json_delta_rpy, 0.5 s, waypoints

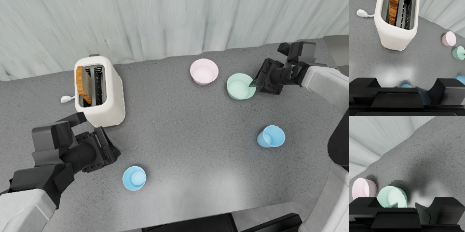R 491 -419 52, 49 3 -87, -51 -80 -32, 50. L 370 150 151, 40 -30 -87, -2 -95 32, 51. Camera 249 -12 732, 31 -9 -95, -28 -96 0

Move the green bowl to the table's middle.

{"right": {"position": {"x": 2.0, "y": 9.1, "z": -22.3}, "rotation": {"roll": -0.2, "pitch": -0.1, "yaw": -0.3}, "grip": 0.70}, "left": {"position": {"x": 0.0, "y": 0.0, "z": 0.1}, "grip": 0.70}}
